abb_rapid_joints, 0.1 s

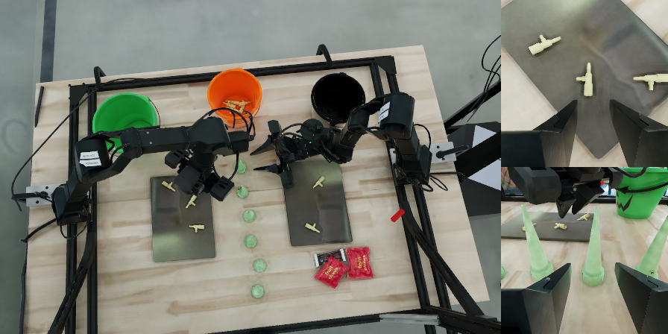R joints -20 121 28 76 -25 -7, 78 -41 54, -9 96 -26, 100 9 0, 40. L joints 13 127 94 -81 16 147, 23 132 54, -35 32 -88, 66 75 1, 29. Camera -194 -6 1035, 25 -2 -97, -11 -99 -1
T_ROB_R: MoveAbsJ [-19.8,120.9,27.8,75.9,-24.8,-7.0], vmax, fine, tool0;
T_ROB_R: g_MoveTo 40.2;
T_ROB_L: MoveAbsJ [13.0,126.5,94.0,-81.3,16.1,146.7], vmax, fine, tool0;
T_ROB_L: g_MoveTo 28.9;

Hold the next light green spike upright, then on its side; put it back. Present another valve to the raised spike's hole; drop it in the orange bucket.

T_ROB_R: MoveAbsJ [-20.4,120.9,27.9,75.7,-25.4,-7.3], vmax, fine, tool0;
T_ROB_R: g_MoveTo 40.5;
T_ROB_L: MoveAbsJ [12.3,128.0,95.5,-82.0,16.0,148.7], vmax, fine, tool0;
T_ROB_L: g_MoveTo 30.4;
